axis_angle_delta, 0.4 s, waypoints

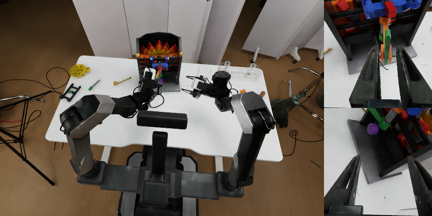R 401 -94 181, 46 84 -28, 80 -26 54, 58. L 381 61 217, 93 -15 -33, -16 -99 1, 22. Camera -163 -15 902, 50 3 -87, 8 -100 1

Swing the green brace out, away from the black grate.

right rotation: 0.07 -0.50 -0.86 0.1; gripper: 5.8
left position: 1.3 -0.3 -0.3; rotation: -0.28 -0.82 0.49 0.6; gripper: 2.3
